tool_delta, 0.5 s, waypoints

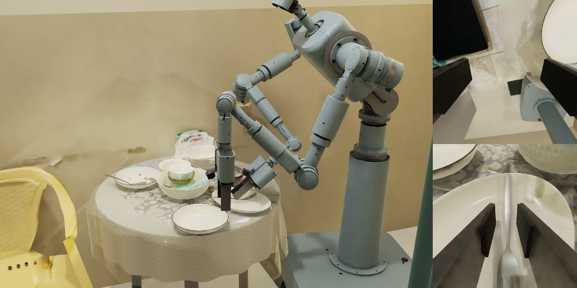R 78 848 1744, -74 65 -15, -19 1 98, 26. L 24 685 1364, 0 100 -3, -10 3 99, 88. Camera 882, 0 34 94, 100 0 0

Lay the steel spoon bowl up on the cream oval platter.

R525499478499500500499 L500500500500500500500
